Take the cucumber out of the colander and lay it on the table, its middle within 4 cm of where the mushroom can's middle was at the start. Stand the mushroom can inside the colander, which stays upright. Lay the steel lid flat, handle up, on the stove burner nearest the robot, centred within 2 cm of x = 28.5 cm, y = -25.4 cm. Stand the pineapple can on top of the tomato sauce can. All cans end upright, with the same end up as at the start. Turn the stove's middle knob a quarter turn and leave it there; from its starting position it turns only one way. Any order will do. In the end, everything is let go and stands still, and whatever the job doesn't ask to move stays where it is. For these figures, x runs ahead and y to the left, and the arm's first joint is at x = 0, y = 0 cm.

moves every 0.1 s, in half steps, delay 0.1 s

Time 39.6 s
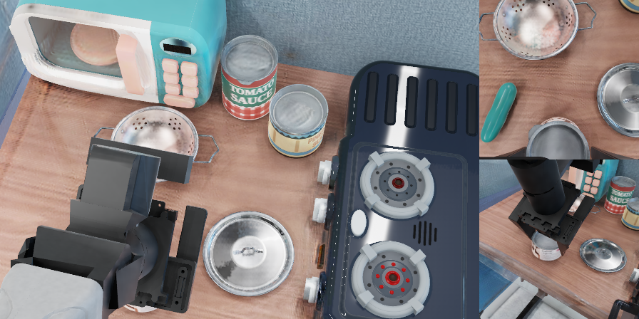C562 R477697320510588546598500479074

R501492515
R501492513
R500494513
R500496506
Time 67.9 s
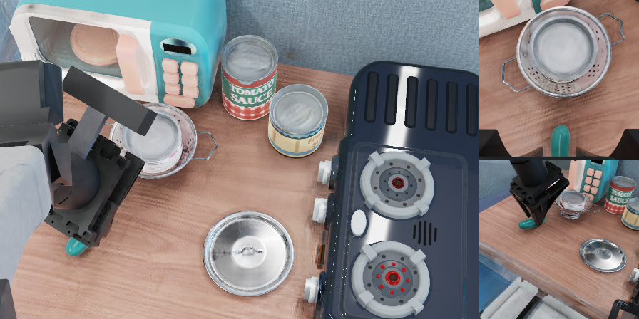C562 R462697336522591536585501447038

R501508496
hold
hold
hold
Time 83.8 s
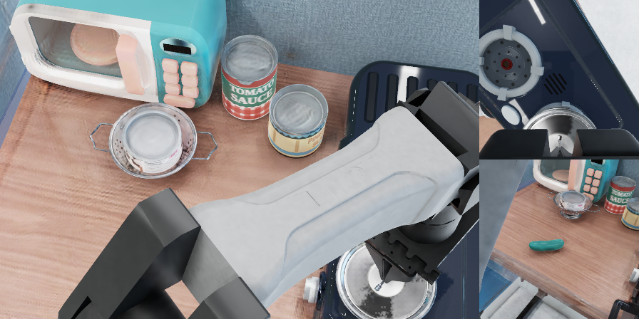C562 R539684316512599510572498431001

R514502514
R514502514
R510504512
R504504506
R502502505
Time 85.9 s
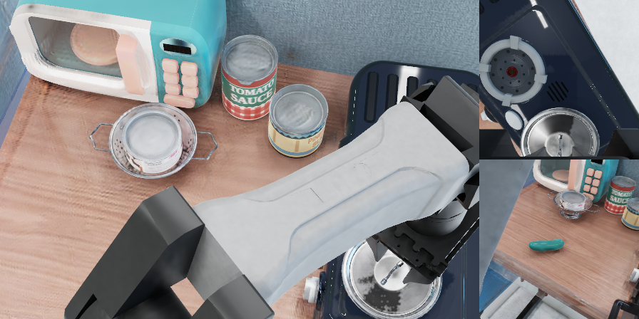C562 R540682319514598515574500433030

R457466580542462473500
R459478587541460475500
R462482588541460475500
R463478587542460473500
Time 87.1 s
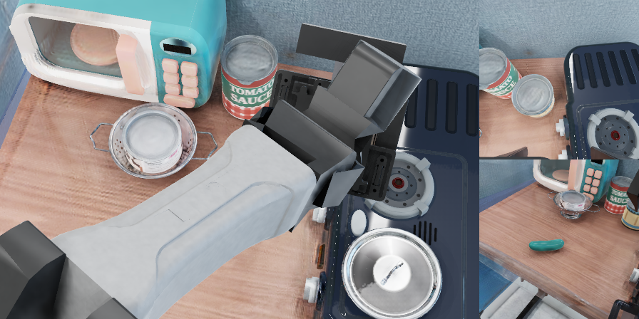C562 R524681347515575564597500477074

R471470538523480485500
R479472526518486486500
R483474523515490489500
R484478520512492492500
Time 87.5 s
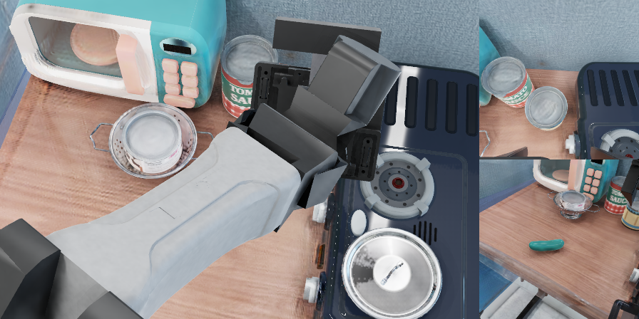C562 R521680352512570570599498485074

R484480520508492495500
R483484522506492496500
R485488524506492496500
R486488527506492496500
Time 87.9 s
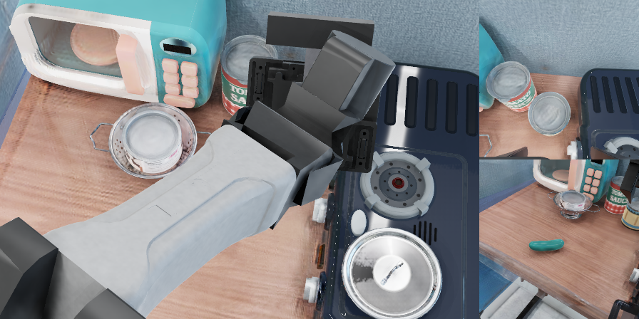C562 R520680354512569572599497487074

R492488522506494496500
R495490519505496498500
R494490515505496498500
R494488515505496498500
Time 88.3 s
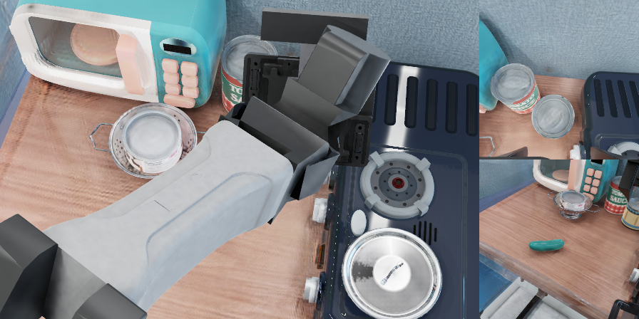C562 R520679356510568572599497489074

R494490515505496498500
R495490513505496498500
R495490513503498497500
R496492509
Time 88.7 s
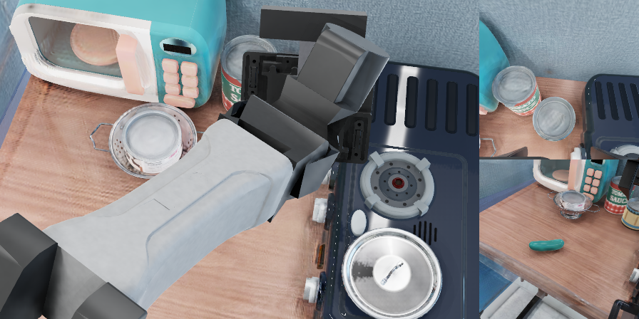C562 R519679356510568573599497490074

R500494506
hold
R503500497
R503502497
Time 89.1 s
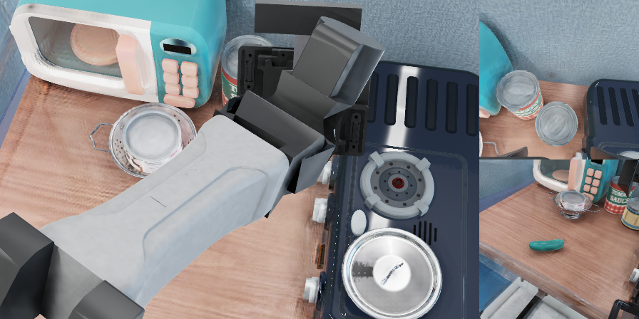C562 R519678358510567574599496491074

R503502497
R503502497
R503502497
R503502497
R503502497
R503502497
R503502497
R503512510497500501500
R504522523497498503500
R504534536494496504500
R500536539494494504500
R496526535497494503500
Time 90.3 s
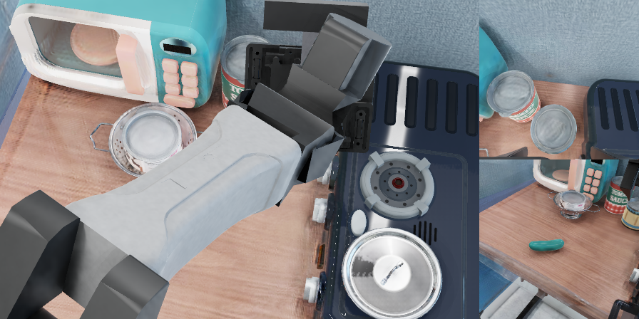C562 R520682361508569572600497491074

R493520529497494501500
R495514526
R495512524500496500500
R495512519
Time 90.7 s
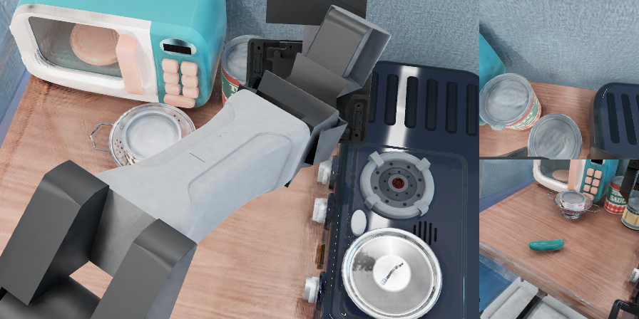C562 R520686365505570571600499494074

R496510516499496502500
R496508516
R496510518497496501500
R492512516
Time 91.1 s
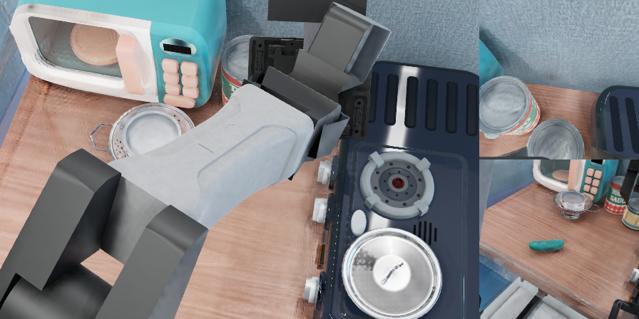C562 R520688367505571571600499494074

R491512514
R489510507
R492506504
R493502502
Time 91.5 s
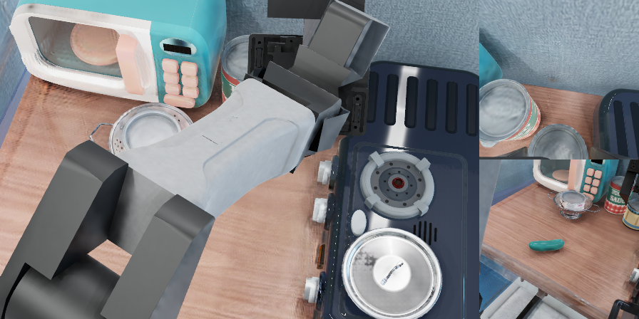C562 R520689368504571570600499495074

R493502502
R493502502
R495502502
R496502500
hold
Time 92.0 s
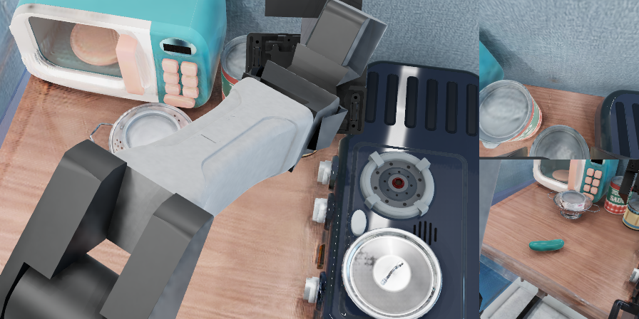C562 R519689369504571570600499496074

R499504497
R499504497
R499504497
R499504497
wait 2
R499502497499500502460
R500502496499500502460
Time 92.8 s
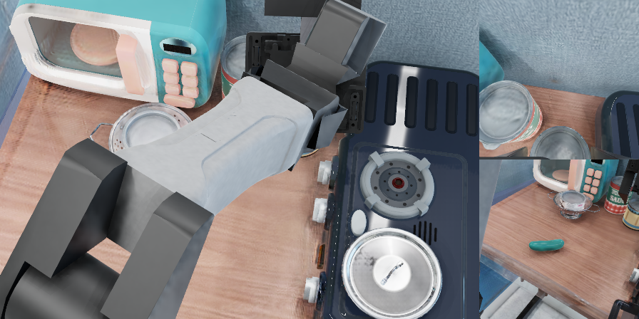C562 R519689369503571570600499496068

R498478493503500497460
R497454490508500495460
R496424488514500490460
R496392483520502486460
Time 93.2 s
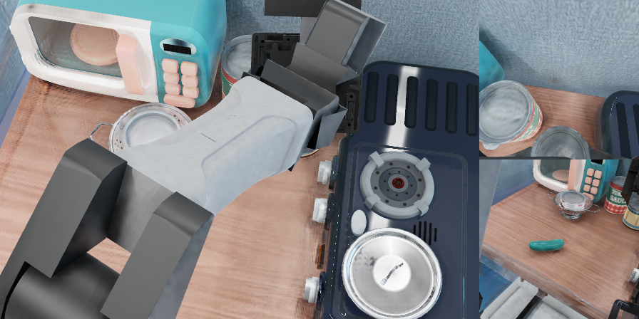C562 R519689369503571570600499496062

R497358484526502482490
R497344486527502480490
R487370495520490486490
R479396505512480490490
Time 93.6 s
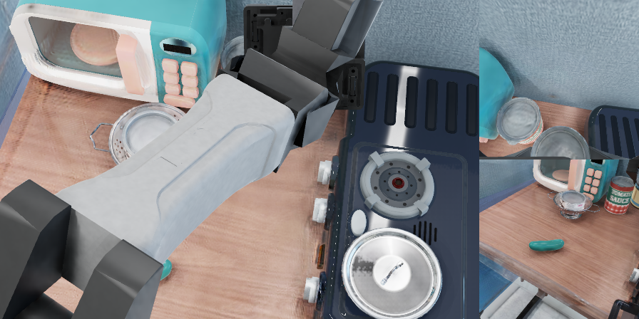C562 R519672368508563578600493496062

R468426518503466493490
R450450524499454497490
R439472531493446502490
R436498529487442506490
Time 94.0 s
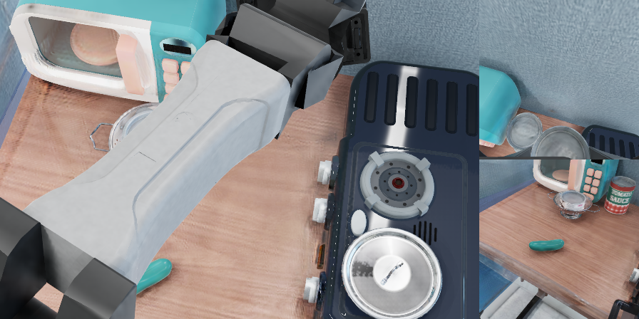C562 R518658373502560580599486508062

R433512526483444506490
R435510520485448507490
R441502514489456507490
R448500508492458505490
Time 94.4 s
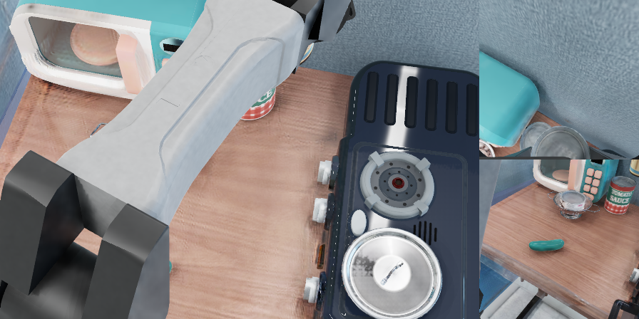C562 R511659379484565574594488532062

R456502503492460504490
R463504503492462504490
R467510498493472506490
R472514494493482508490
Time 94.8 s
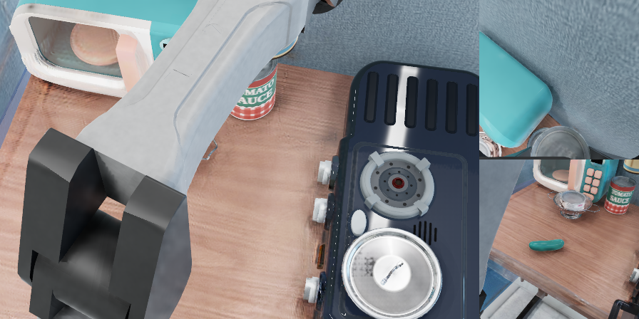C562 R507659382473569567587488547062

R476516491494488511490
R480512497494490511490
R483506500499492508490
R484500503502494507490
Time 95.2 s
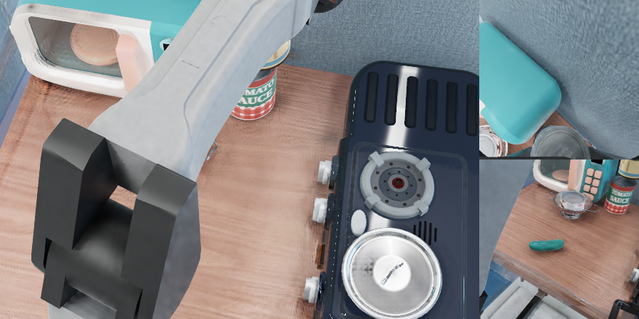C562 R506663381468571562586493551062

R485494501502494507490
R485494501504494506490
R485494501504494506490
R486494503504494506490
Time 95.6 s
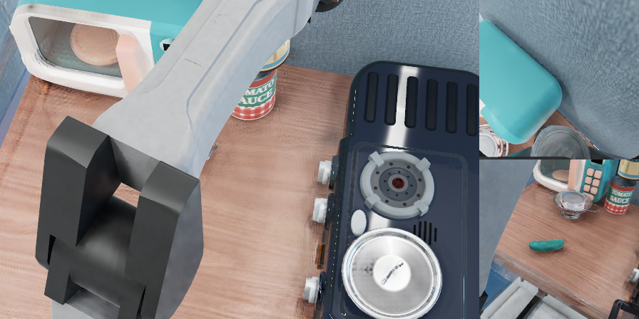C562 R506663381468572562585494552062

R489494502502496505490
R491496501
R494496500
hold
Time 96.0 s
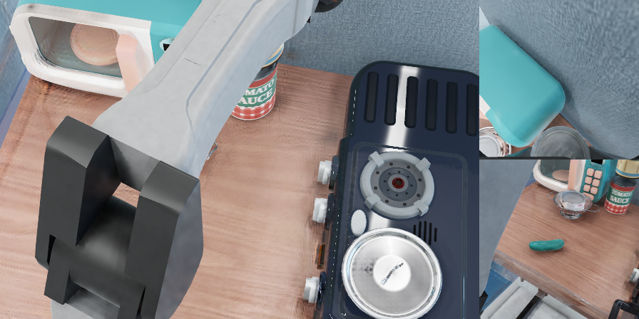C562 R504663381465570562584495553062

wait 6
R502506501
R502514501497500501490
R502520501
R502520501
R500526500495500502490
R500532500494500504490
R500538500492500505490
R500538500492500505490
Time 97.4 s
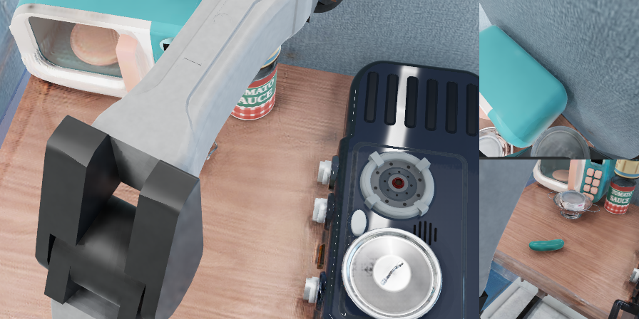C562 R504663381464570561584496554062

R500532500494500504490
R499522497
R499516497
R499516497
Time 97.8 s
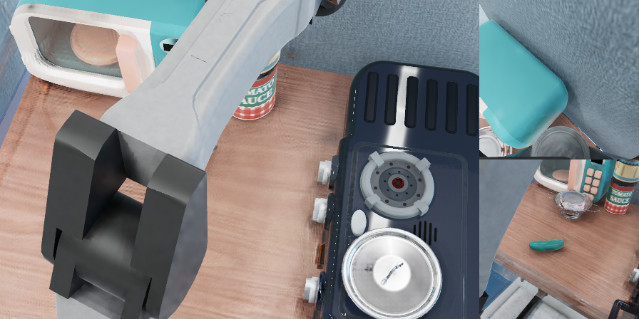C562 R504666381463571560584498554062

R499516497
R499514497
R500510500
R501504503
R503502503
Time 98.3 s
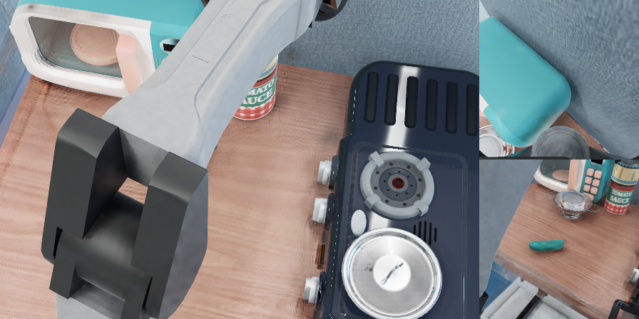C562 R503668381462572559584500554062

R503500503
R503498503
R503500503
hold
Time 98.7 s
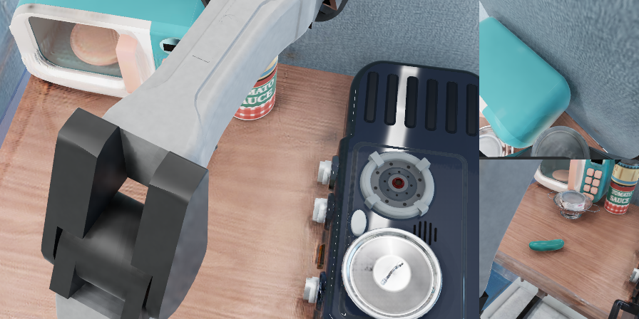C562 R503668381462571559584500554062

hold
hold
hold
R500500500500500500514
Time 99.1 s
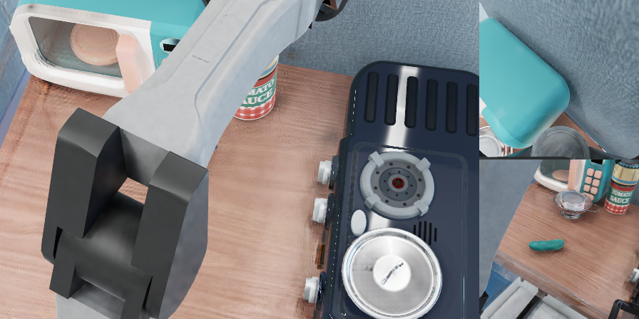C562 R503668381462571559584499554062

R500500500500500500513
R500500500500500500512
hold
hold
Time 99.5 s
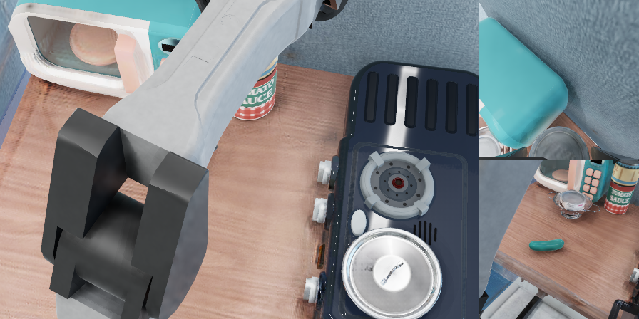C562 R504668381463571560584499554074

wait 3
R501474498503500497500
R499446497509500493500
R502438471506496479500
R504430444504490467500
R506432417498484454500
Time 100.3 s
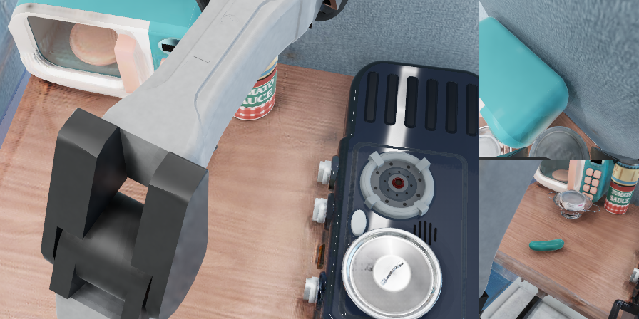C562 R504667381463571559583497555073

R505440395490480447500
R510462393482478444500
R516484395475474446500
R522504401470472448500
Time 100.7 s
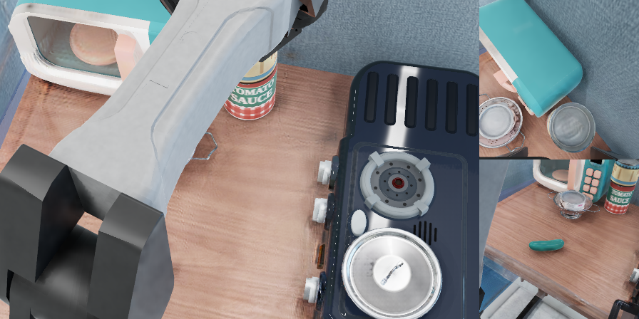C562 R504661369472579554576483563073

R530510404468470449500
R536514411464470452500
R539512419464468454500
R545516427462466458500
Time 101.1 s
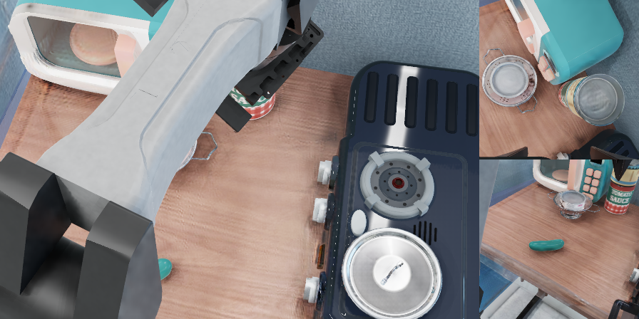C562 R507667358481591538562481576073

R547526432458464463500
R548540439454462468466
R552554442450462473466
R554556448449462477479
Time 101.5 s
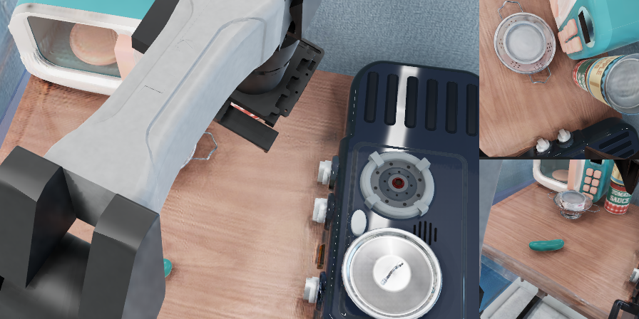C562 R512672352489597521546486588049

R552540453455466479500
R546520464465470480505
R543504471473474481500
R541498475478478485500
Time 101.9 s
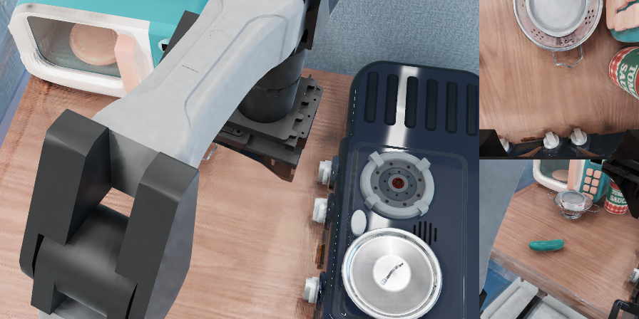C562 R516682347493600499531503595040

R538496478480480486500
R536498477481484489500
R534498477483486489500
R530492482487490489500
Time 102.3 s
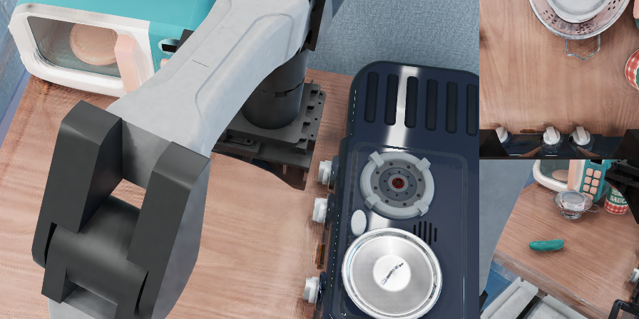C562 R519685346496600491522510597040

R530490482487490489500
R530492482486490491500
R530496482485490490500
R529492485488492491500
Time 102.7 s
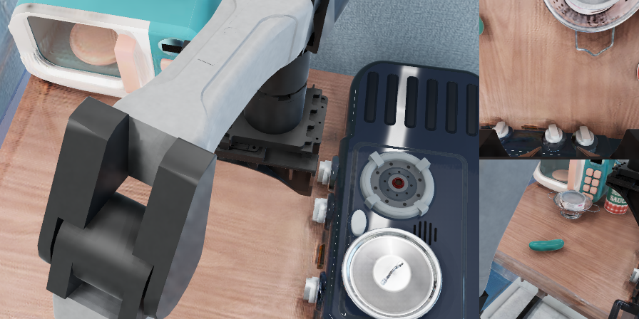C562 R520686345498599487518514597040

R526486486491496490500
R524482488495498492500
R523480489495498492500
R521482489496498492500
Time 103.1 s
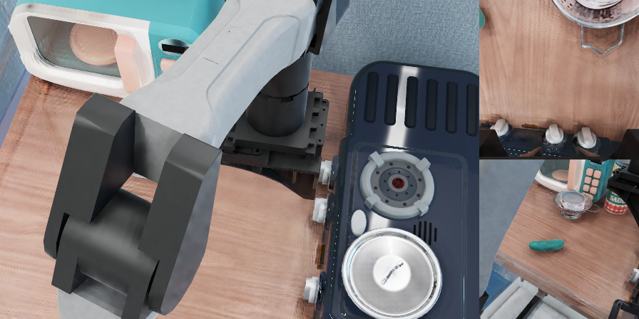C562 R521687344499599484516516597040

R521482489495498492500
R519486490496500494500
R511488493
R504496495
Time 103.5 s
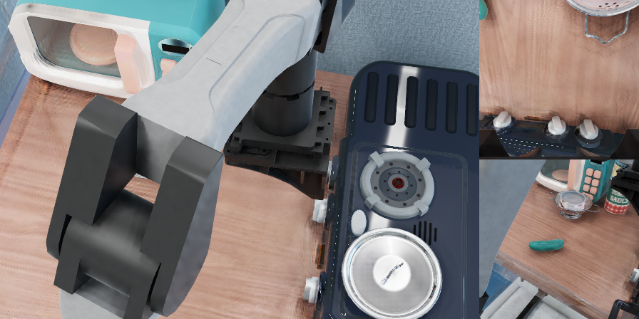C562 R523685343501599483516517597040

hold
R498504499
R498504499
R498504499
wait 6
R499516497497500503500
R500530494492500504500
R500544489487500506500
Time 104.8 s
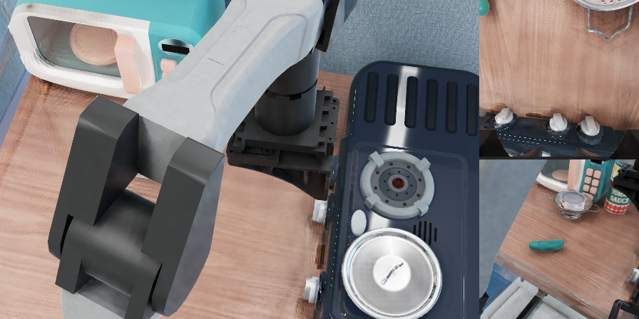C562 R524685343502598481516518597040

R500546487487500506500
R500538487490500505500
R502530490492500504500
R502522494493500502500
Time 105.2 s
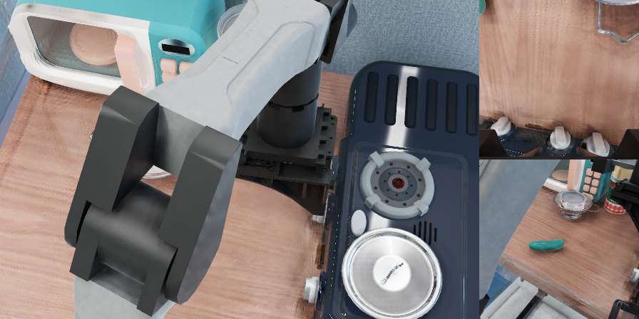C562 R523692341498597475515525596040

R502522494
R502520494495500502500
R503512497
R505514498
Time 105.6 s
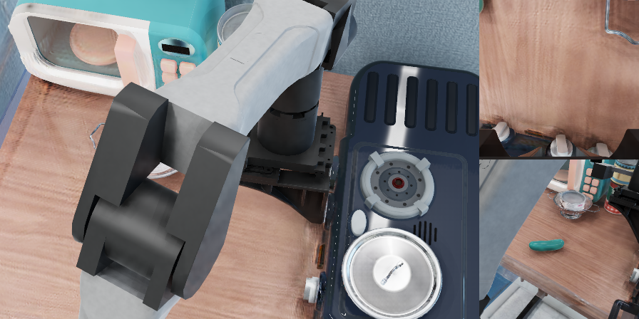C562 R523695340496596472515528595040

R503514497497500501500
R503512499
R502512501
R502508501
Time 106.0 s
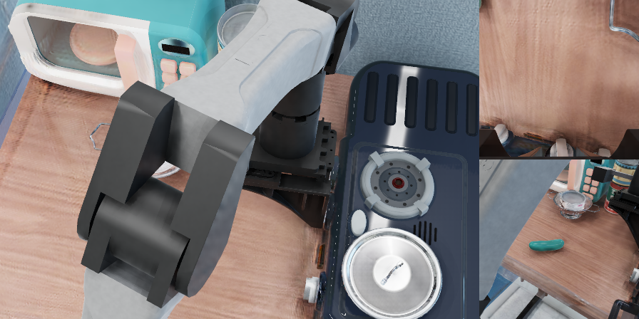C562 R523697340495595470515530594040

R504504501
hold
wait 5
R501502503501500498460
R501500503501500498460
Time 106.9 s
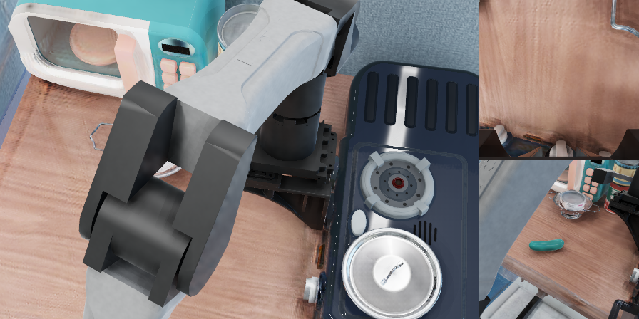C562 R524698340495595470515530594033

R500500500498502499474
R500500500498502499476
R500500500498502499476
R500500500498502499476
R500500500514502497490
R502500501530502494490
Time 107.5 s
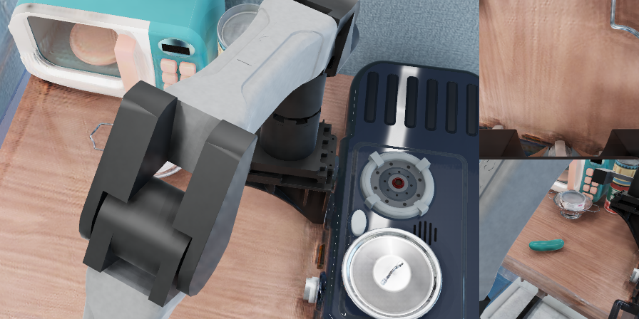C562 R524698340495595471514530594024

R500500500543500493490
R500502504552502494490
R501500503553502496490
R501500503554502499490
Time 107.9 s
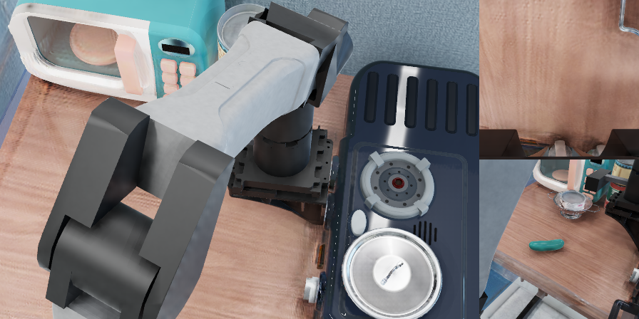C562 R524698340503599490515510598024

R501500503554500499490
R499500502554500499490
R499500502555500497490
R497500501555500497490
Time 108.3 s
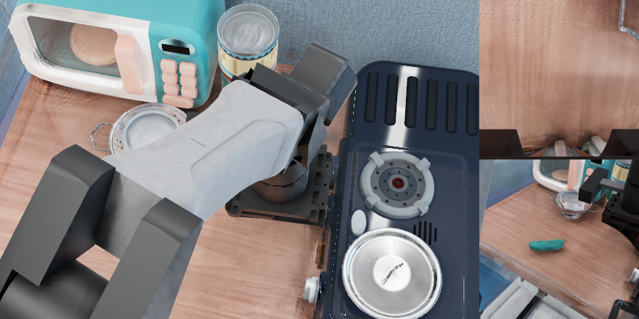C562 R524698340506598517515482597024

R498502499552498498490
R498502499552498498490
R498502499536498501490
R496502499521500501490
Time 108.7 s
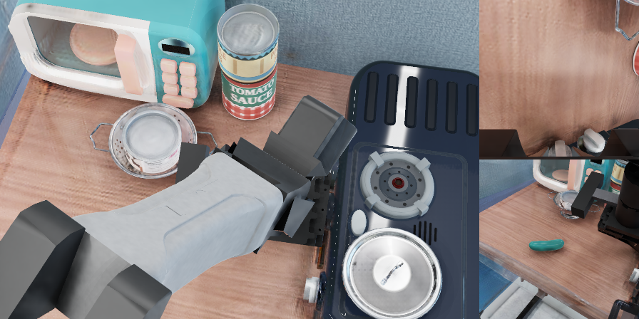C562 R524698340509590543513456589024

R497502497507500503490
R498502495
R498502495
R498504495
R498504495
R498502495
R498502495
R498502495
R498502495
R498502495
R498502495
R498504495504500501515
R498502495504500501515
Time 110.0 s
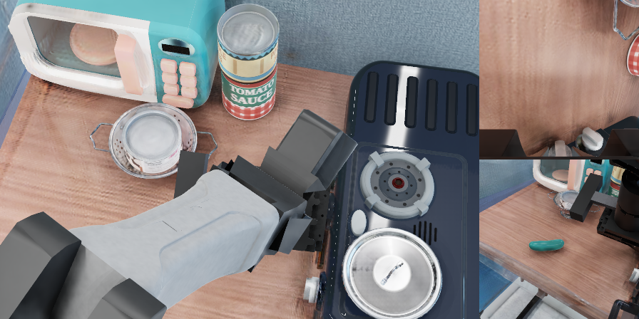C562 R524698340509588546513453587024

R498504495504500501515
R498502495
R496502492
R496502494
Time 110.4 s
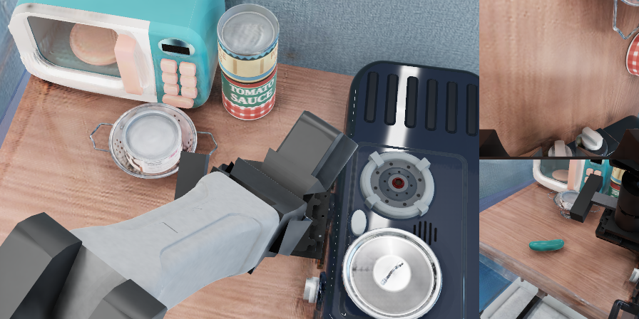C562 R524698341509588547513452587039

R496502494
R484502503501496503500
R472502513502492501500
R463502520502488501500
R455502524501486503500
R449478534509482499500
R444452541516480497500
R456452531509486499500
